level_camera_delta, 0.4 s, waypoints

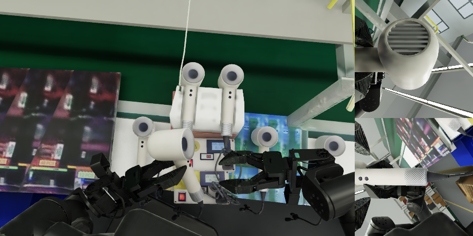R 107 768 79, -98 20 -3, -10 -61 -79, 68. L 17 756 101, 89 -27 35, 9 -66 -74, 39. Camera 1148, 0 96 28, 100 0 0

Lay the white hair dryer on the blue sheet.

R467507499500500501501 L500500500500500500461
